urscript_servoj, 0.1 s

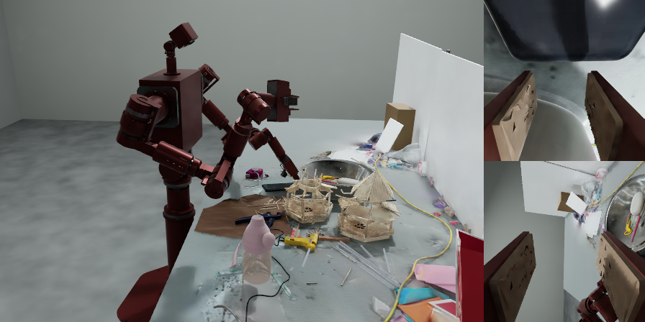R joints 157 -92 -78 -90 55 101 53, 506 -117 496, 49 84 -23, 5 -29 -96, 37. L joints 47 84 -25 -83 -8 93 98, 508 262 38, 50 19 -84, -37 93 -1, 28. Base. Head 1 55. Camera 624 -1763 868, -18 92 -34, 98 19 0
servoj([2.7344, -1.6060, -1.3676, -1.5773, 0.9517, 1.7563, 0.9242]) # right
rq_move(128) # right
servoj([0.8260, 1.4693, -0.4372, -1.4523, -0.1466, 1.6223, 1.7108]) # left
rq_move(158) # left
set_base([0.000, 0.000, 0.0000])
set_head([0.0156, 0.9609])

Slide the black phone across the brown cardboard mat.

rq_move(129) # right
servoj([0.8824, 1.4646, -0.4137, -1.4681, -0.0091, 1.5958, 1.6896]) # left
rq_move(159) # left
set_base([0.000, 0.000, 0.0001])
set_head([0.0159, 0.9599])
